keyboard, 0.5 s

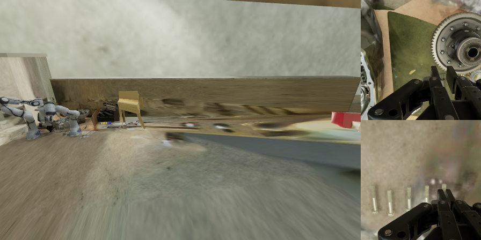R -2185 1203 2546, -12 99 -5, -98 -12 -18, 5. L -2390 1015 2754, 0 100 0, -98 0 -19, 17. Camera 1229, 0 36 93, 100 0 0

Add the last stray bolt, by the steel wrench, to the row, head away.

R> s1 x5
